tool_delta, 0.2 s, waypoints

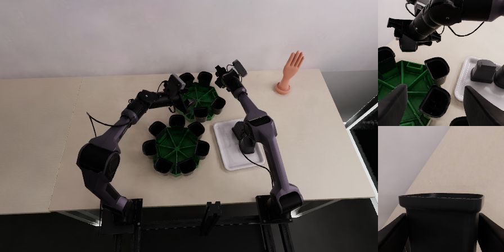R 183 914 814, 3 76 65, 61 51 -61, 69. L -2 745 577, 73 49 48, 53 4 -85, 62. Camera 1010, -1 86 50, 100 1 0

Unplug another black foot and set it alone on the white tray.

R499474438500486506483 L504499494499500500501
